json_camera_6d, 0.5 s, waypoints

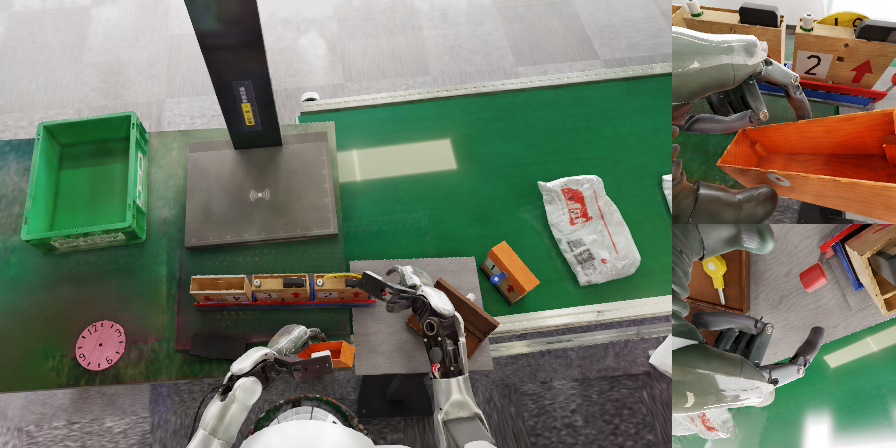R 136 175 1240, -41 49 77, 0 -85 53, 71, tips 23 100 125, 22 183 122, 2 108 56, -15 114 66, -36 110 60. L -41 315 1162, 60 52 61, -34 85 -39, 46, tips 21 -107 127, 23 -164 128, 2 -109 60, -15 -115 69, -37 -114 64. Camera 1300, -1 -43 -90
{"right": {"position": [0.136, 0.175, 1.240], "rotation": [-0.913, -0.216, -0.345, -0.001, -0.846, 0.533], "gripper": 0.071, "thumb": [0.023, 0.100, 0.125], "index": [0.022, 0.183, 0.122], "middle": [0.002, 0.108, 0.056], "ring": [-0.015, 0.114, 0.066], "little": [-0.036, 0.110, 0.060]}, "left": {"position": [-0.041, 0.315, 1.162], "rotation": [0.724, -0.033, -0.689, -0.336, 0.855, -0.395], "gripper": 0.046, "thumb": [0.021, -0.107, 0.127], "index": [0.023, -0.164, 0.128], "middle": [0.002, -0.109, 0.060], "ring": [-0.015, -0.115, 0.069], "little": [-0.037, -0.114, 0.064]}}

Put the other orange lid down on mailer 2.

{"right": {"position": [0.137, 0.175, 1.240], "rotation": [-0.913, -0.215, -0.347, -0.002, -0.848, 0.531], "gripper": 0.073, "thumb": [0.023, 0.102, 0.124], "index": [0.022, 0.183, 0.122], "middle": [0.002, 0.108, 0.056], "ring": [-0.015, 0.114, 0.066], "little": [-0.036, 0.110, 0.060]}, "left": {"position": [-0.019, 0.263, 1.112], "rotation": [0.169, -0.324, -0.931, -0.203, 0.913, -0.355], "gripper": 0.000, "thumb": [0.021, -0.107, 0.127], "index": [0.023, -0.164, 0.128], "middle": [0.002, -0.109, 0.060], "ring": [-0.015, -0.115, 0.069], "little": [-0.037, -0.114, 0.064]}}
